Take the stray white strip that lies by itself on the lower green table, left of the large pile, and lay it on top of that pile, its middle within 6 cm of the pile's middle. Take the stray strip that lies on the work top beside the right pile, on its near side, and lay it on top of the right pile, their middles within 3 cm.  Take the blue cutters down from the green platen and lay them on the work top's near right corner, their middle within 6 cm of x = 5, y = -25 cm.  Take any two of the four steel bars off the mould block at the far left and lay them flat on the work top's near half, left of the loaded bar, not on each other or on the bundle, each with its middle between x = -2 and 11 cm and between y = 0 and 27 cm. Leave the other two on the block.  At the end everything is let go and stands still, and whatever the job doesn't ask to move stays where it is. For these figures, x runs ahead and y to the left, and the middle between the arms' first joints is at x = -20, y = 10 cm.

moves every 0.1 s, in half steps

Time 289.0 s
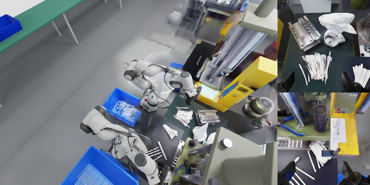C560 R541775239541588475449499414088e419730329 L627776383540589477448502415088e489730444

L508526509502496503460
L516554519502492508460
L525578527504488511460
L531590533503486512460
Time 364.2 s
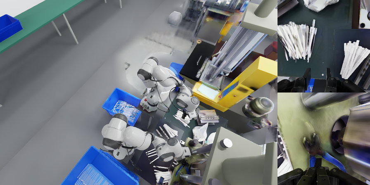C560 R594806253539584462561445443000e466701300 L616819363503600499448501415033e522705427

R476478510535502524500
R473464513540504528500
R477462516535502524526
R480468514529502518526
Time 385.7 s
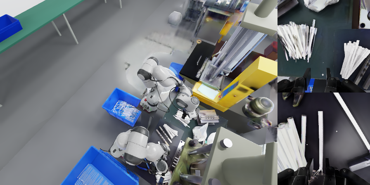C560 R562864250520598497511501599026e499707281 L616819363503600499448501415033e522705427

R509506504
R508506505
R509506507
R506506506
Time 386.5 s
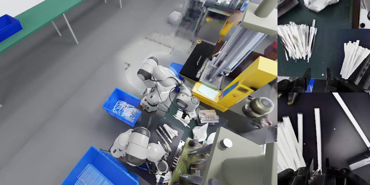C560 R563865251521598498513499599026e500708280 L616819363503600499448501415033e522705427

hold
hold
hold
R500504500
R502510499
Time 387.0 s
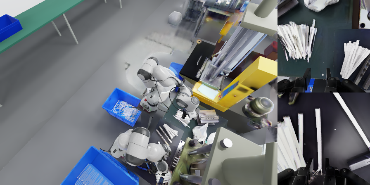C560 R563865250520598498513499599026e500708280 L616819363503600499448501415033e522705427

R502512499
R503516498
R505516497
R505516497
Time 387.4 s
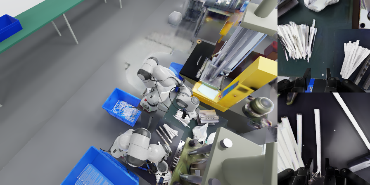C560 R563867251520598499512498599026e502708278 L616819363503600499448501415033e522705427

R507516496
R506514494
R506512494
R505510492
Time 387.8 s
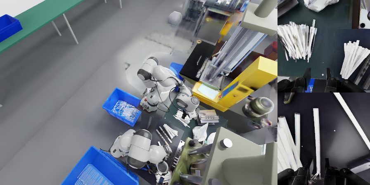C560 R563869251520598500512498599026e503710277 L616819363503600499448501415033e522705427

R505510492
R503510494
R504510495
R504510495
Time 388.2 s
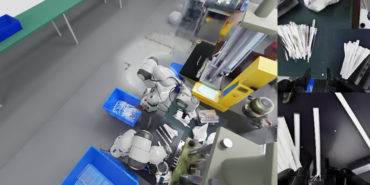C560 R563870251520598500512498599026e504710275 L616819363503600499448501415033e522705427

R506508494
R506508494
R506510494
R506510494
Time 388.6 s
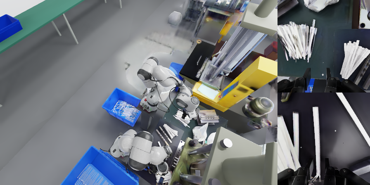C560 R564871251520598500512498599026e505711274 L616819363503600499448501415033e522705427

R504512495
R504512495
R506512494
R506510494
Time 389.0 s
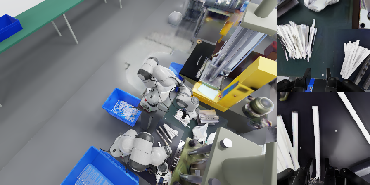C560 R564872251520598499512498599026e506712273 L616819363503600499448501415033e522705427

R504514495
R500500500500500500500
hold
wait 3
R500502500
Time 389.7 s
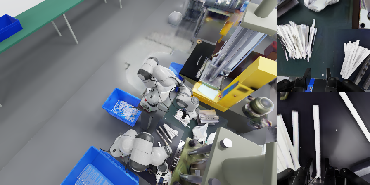C560 R564872251520598499512498599026e506712273 L616819363503600499448501415033e522705427

R500502500500500500474
R501502502500500500474
R499502503500500500477
R499502503500500500486
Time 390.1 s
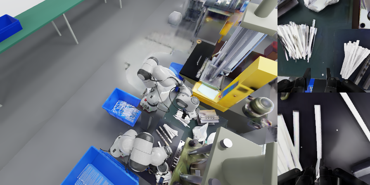C560 R564872250520598499512498599007e506712273 L616819363503600499448501415033e522705427

R499502503500500500493
R499502503500500500493
R499502503500500500493
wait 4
R495470512
R491440519
R491440517
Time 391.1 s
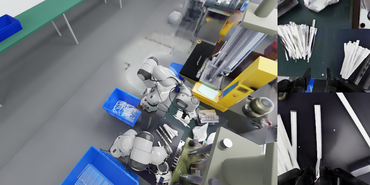C560 R564870252520598500512498599007e505711275 L616819363503600499448501415033e522705427

R490444511
R489456504
R486470499
R488478495
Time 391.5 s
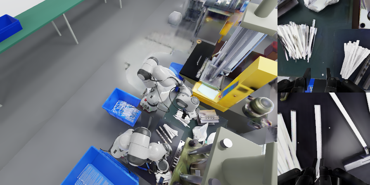C560 R564866253520598500511498599007e502708280 L616819363503600499448501415033e522705427

R490482494
R494482497
R496486500
R498490501
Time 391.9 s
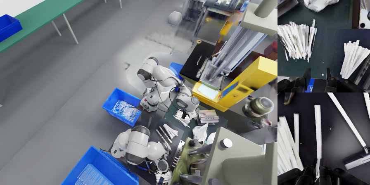C560 R563864253520598499513498599007e500707282 L616819363503600499448501415033e522705427

R498496501
hold
hold
R502504499
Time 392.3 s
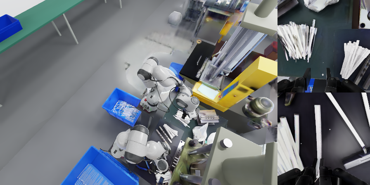C560 R563864253520598499512499599007e499707283 L616819363503600499448501415033e522705427

R503504498
R503504498
R503504498
R503504498
R503504498
R503504498
R503504498
R503504498
R503504498
R503502498
R503502498
hold
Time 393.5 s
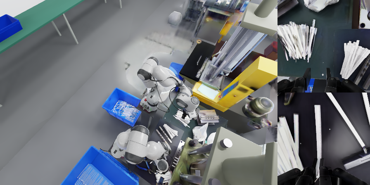C560 R563864253520598499512498599007e499707282 L616819363503600499448501415033e522705427

hold
hold
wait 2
R502496496497500495493
R509494495495500491493
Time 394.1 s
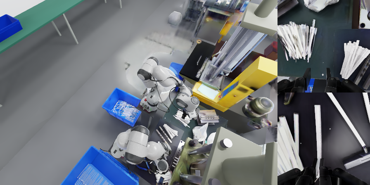C560 R563864253521598499513498599007e499707282 L616819363503600499448501415033e522705427

R510492494493500488493
R512494493491498489493
R510496494492498491493
R510498494491498493493
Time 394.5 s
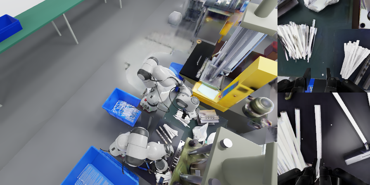C560 R565863252526596496512501599007e499708279 L616819363503600499448501415033e522705427

R509498492487498494493
R510496489483498494493
R507494489471494498493
R504494486463490503493
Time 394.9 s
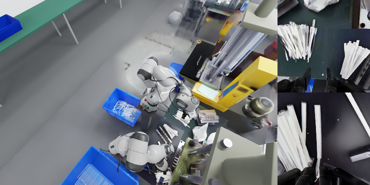C560 R567861249529595487510510599007e501710273 L616819363503600499448501415033e522705427

R502494487457488509493
R502494487453488511493
R501496486460490512493
R498500485469494511493e556520532
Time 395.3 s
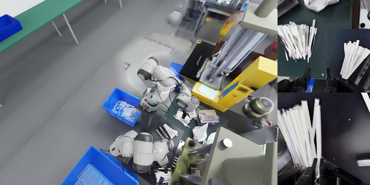C560 R568860248527591470504530595007e509713273 L615819363503600499448501415033e522705427

R495500480476496510493
R495496475477496509493
R497492472478496506493
R499492466478496506493
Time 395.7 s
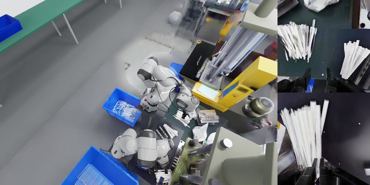C560 R567862244524589462500539592007e515715278 L615819363503600499448501415033e522705427

R501494462480496505493
R504496463483496503493
R505498465485498502493
R502500468487498501493
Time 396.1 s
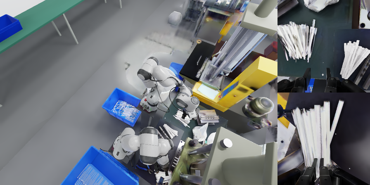C560 R568862239523587457497545589007e518716282 L615819363503600499448501415033e522705427

R503500477491500501493
R504502486493500500493
R506506490493500500493
R505508488493498500493e520512518
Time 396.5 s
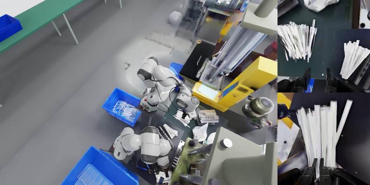C560 R568863236523586455497547588007e520718283 L615819363503600499448501415033e522705427

R504510486493498500493
R502508492493500500493
hold
hold
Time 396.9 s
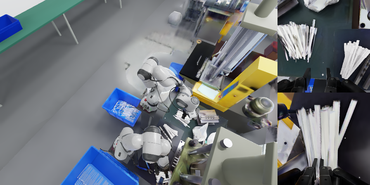C560 R568865234522586454497548588007e522719284 L615819363503600499448501415033e522705427

R504494502
R503492501
R501494502
hold
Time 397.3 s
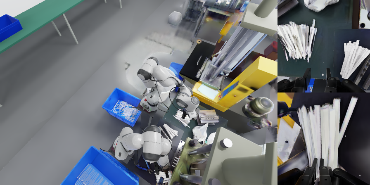C560 R569864235523585452497550587007e523720285 L615819363503600499448501415033e522705427

hold
R496500500
R496500500
R496498500
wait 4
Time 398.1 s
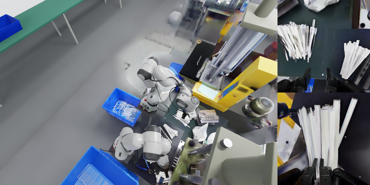C560 R568864234522585452497550586007e523720285 L615819363503600499448501415033e522705427

hold
hold
R501498502502498499519
R501498502502498499519
R500498500500500500517
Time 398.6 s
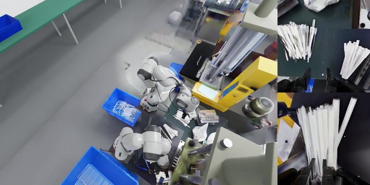C560 R568864235523585452496550587021e523720285 L615819363503600499448501415033e522705427

R498496497500500500508
R499496498
R499496498
hold
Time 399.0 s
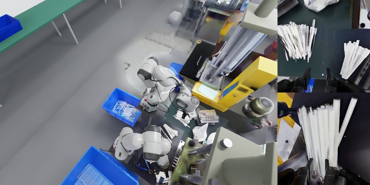C560 R568864235523585452496550586025e523720285 L615819363503600499448501415033e522705427

hold
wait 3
R495482512
R489464525
R485448541
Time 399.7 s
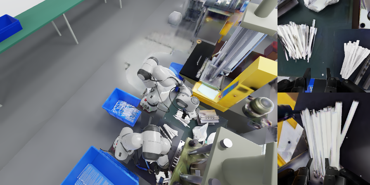C560 R567861234522584451497551586025e521718287 L615819363503600499448501415033e522705427

R487438561
R494454557e448462554
R500472544506496499500e462474541
R499490526505498501500
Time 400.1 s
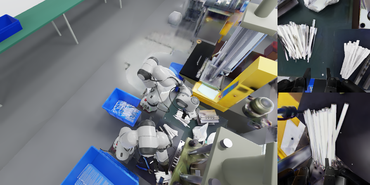C560 R567854241524584450497552586025e515713293 L615819363503600499448501415033e522705427

R495500512
R494504506
R501506506
R506502506
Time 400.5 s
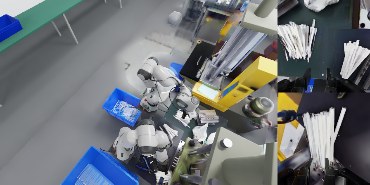C560 R565855241522585451496551586025e514713294 L615819363503600499448501415033e522705427

R508500505
R508498502
R507498500
hold
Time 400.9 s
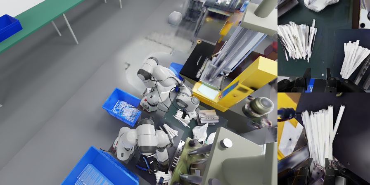C560 R566854242523585452496550587025e514713294 L615819363503600499448501415033e522705427

hold
hold
hold
hold
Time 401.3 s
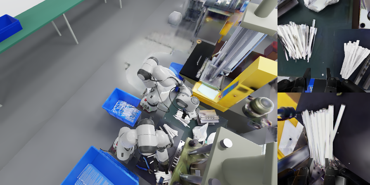C560 R566854242523585452496550587025e514713294 L615819363503600499448501415033e522705427

hold
hold
hold
hold
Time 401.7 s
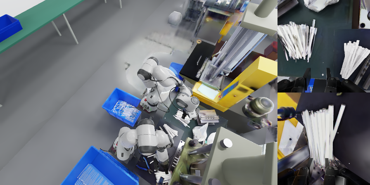C560 R566854242523585452496550587025e514713294 L615819363503600499448501415033e522705427

hold
hold
hold
hold
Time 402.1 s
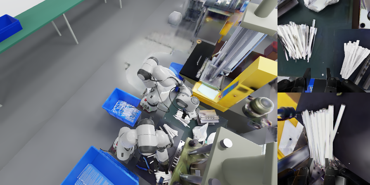C560 R566854242523585452496550587025e514713294 L615819363503600499448501415033e522705427

hold
hold
hold
hold
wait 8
done
